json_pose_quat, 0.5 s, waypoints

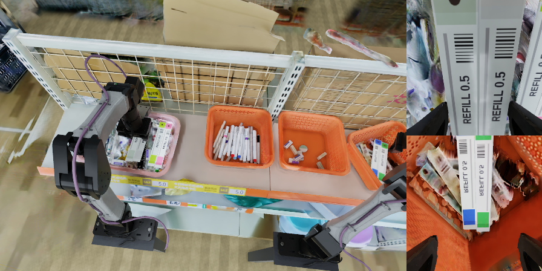R 322 -624 146, 9 -3 -100, -32 -95 0, 67. L 295 304 129, -4 0 -100, -5 -100 0, 51. Camera -85 47 909, 47 3 -88, 10 -99 2
{"right": {"position": [0.322, -0.624, 0.146], "rotation": [0.006, 0.986, -0.161, 0.047], "gripper": 0.067}, "left": {"position": [0.295, 0.304, 0.129], "rotation": [0.000, 1.000, -0.025, -0.019], "gripper": 0.051}}

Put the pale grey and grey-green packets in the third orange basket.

{"right": {"rotation": [0.006, 0.986, -0.162, 0.046], "gripper": 0.068}, "left": {"position": [0.296, 0.304, 0.142], "rotation": [0.000, 1.000, -0.030, -0.005], "gripper": 0.045}}
